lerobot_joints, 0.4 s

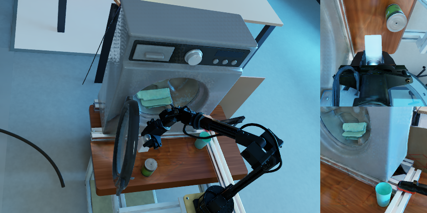R joints 29 0 33 32 50 -85, 221 192 140, -2 41 -91, -100 -5 -1, 28. Camera -203 497 918, 54 -37 -75, -21 -93 31
{"j1.pos": 29.2, "j2.pos": -0.1, "j3.pos": 32.9, "j4.pos": 31.7, "j5.pos": 50.2, "j6.pos": -84.9, "grip.pos": 56}

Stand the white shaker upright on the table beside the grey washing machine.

{"j1.pos": 15.5, "j2.pos": -3.7, "j3.pos": 38.2, "j4.pos": 32.6, "j5.pos": 53.1, "j6.pos": -94.1, "grip.pos": 0}
